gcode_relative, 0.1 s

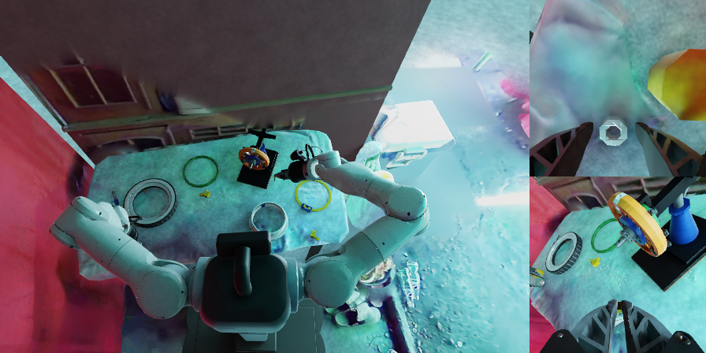R 459 -122 229, 29 70 -66, 50 -70 -51, 7. L 286 478 16, 0 0 -100, 86 52 0, 42. Camera -169 -33 1320, 50 -3 -86, -5 -100 0

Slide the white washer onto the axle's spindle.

T1 G91 G1 X0.0 Y0.0 Z0.0 A0.0 B0.0 C0.0 S0.0
T2 G91 G1 X0.0 Y0.0 Z0.0 A0.0 B0.0 C0.0 S41.3
